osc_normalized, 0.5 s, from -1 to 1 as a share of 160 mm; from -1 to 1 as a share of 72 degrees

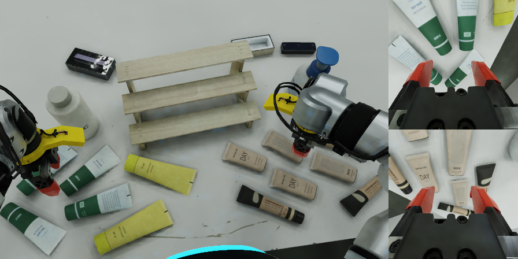R 276 -226 86, -11 -14 -98, 77 -63 1, 50. L 263 261 91, -25 -4 -97, -95 -19 25, 56. Camera 83 20 639, 41 -5 -91, -12 -99 0

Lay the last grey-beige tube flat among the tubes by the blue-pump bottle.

[-0.011, 0.000, 0.009, 0.000, 0.000, 0.000, -0.17, 0.000, 0.000, 0.000, 0.000, 0.000, 0.000, -0.28]
